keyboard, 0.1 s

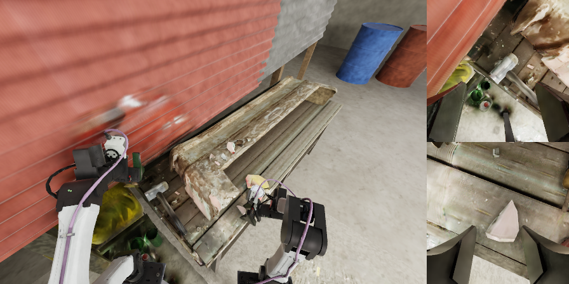R 161 848 353, -84 45 31, 36 1 93, 57. L -307 546 391, 8 53 84, 100 0 -10, 87. Camera 869, 1 71 70, 100 -1 0

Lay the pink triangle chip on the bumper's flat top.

-
